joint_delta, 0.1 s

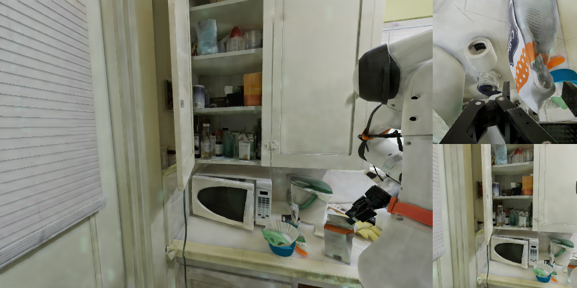R joints -26 4 -47 -136 49 122 -130, 254 -412 170, 54 23 -81, -38 92 1, 62. Camera 14 369 550, 85 -51 -11, -52 -86 -1

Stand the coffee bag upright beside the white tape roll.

R495486495502479491511500
